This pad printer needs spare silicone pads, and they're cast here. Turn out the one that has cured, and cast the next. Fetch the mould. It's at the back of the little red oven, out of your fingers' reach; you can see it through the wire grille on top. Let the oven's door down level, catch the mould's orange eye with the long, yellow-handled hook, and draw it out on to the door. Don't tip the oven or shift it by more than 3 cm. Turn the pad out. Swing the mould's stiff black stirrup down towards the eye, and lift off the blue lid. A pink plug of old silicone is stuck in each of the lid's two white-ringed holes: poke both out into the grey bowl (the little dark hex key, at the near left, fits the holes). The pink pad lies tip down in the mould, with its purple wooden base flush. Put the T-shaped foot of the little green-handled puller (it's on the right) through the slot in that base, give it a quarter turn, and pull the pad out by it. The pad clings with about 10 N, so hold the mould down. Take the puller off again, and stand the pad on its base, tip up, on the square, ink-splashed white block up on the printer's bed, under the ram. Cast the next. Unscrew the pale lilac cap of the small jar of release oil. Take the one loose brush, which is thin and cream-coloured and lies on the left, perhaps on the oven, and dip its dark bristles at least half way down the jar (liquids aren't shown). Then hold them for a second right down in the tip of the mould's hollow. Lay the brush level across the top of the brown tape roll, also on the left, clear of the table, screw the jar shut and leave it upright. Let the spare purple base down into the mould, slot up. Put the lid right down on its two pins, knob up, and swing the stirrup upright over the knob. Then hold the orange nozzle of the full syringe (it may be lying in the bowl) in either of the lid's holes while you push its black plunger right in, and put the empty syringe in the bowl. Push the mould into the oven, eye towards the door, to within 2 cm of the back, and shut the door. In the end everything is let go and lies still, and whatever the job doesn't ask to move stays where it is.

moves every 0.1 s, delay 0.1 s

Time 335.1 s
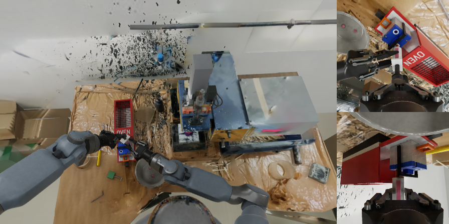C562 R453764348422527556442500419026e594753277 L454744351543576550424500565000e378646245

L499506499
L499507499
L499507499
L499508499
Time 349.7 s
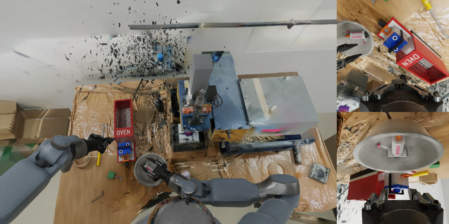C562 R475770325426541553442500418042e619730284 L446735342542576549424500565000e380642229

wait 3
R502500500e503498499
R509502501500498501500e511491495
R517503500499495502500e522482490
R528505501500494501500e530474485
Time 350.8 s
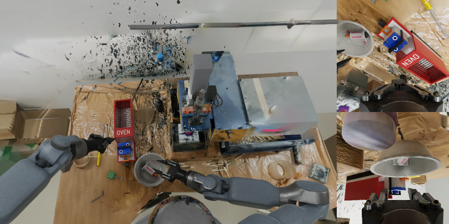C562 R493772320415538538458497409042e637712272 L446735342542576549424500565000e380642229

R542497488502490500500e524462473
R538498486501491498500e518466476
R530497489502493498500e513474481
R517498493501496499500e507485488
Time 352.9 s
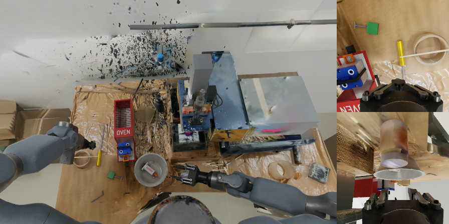C562 R510770313411538526472500404042e646697260 L413772345506598521400504508000e403626274

L494535500491492505500e524515546
L497527500493495504500e519514534
L498516501496497503500e511509520
L499506502e505503508
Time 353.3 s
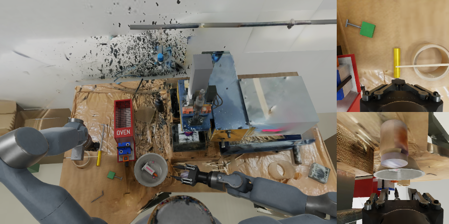C562 R510770313411538526472500404042e646697260 L412784345499599511400499498000e411630289

hold
hold
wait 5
L500510501500500500532
L500518502500500500532
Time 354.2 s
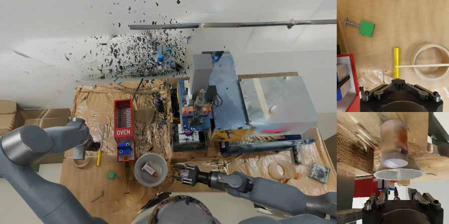C562 R510770313411538526472500404042e646697260 L412785346498599511400498498007e412632291

L501520500500500500525
L500513501500500500507
L500511501
L500510502
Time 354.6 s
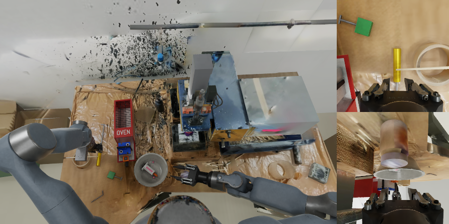C562 R510770313411538526472500404042e646697260 L412792346498599511400498499032e412636295

L500509501
L500507501
L500505501
L501505501
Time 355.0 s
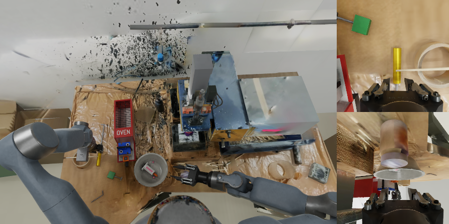C562 R510770313411538526472500404042e646697260 L412795346498599511400498499032e412639297

L500505501
L500505500
L500504501
L500502500
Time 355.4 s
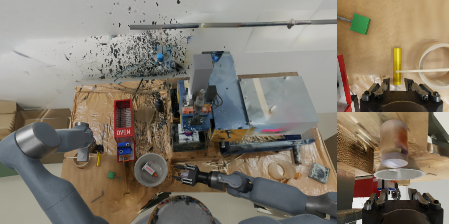C562 R510770313411538526472500404042e646697260 L412797346498599511400498498032e411640297

L500501500
hold
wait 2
L500500500500500500468
L500500500500500500468
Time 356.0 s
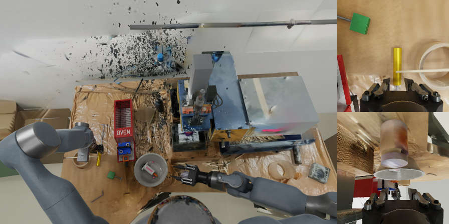C562 R510770313411538526472500404042e646697260 L412797346498599511400498498020e411641298

L500500500500500500481
L500500500500500500483
L500500500500500500483
L500500500500500500483
L502496500
L503493500
L509492501
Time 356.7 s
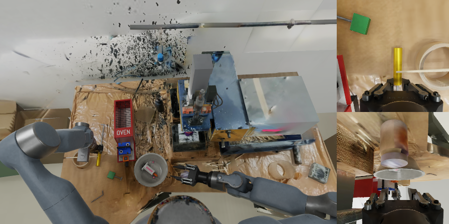C562 R510770313411538526472500404042e646697260 L412796346498599511400498498018e412640298

L513493502
L517493502
L517493502
L514488501
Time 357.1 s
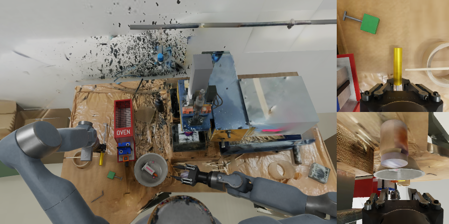C562 R510770313411538526472500404042e646697260 L418794347498599511400498498018e414637297

L510483501
L506468502
L504456501
L501470503
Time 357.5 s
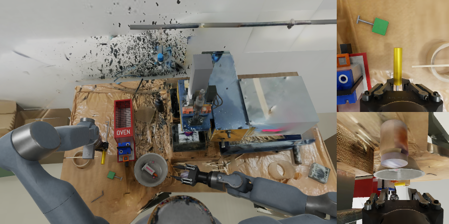C562 R510770313411538526472500404042e646697260 L421782347498599511400498498018e415631294

L500490501
L500500497
hold
hold
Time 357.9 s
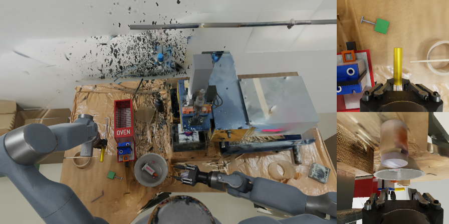C562 R510770313411538526472500404042e646697260 L421780347498599511400498498018e414627288

hold
L506492496507502498490
L512485493515505496490
L517484485516506494490
L520485483515507493490
L520483485515507493490
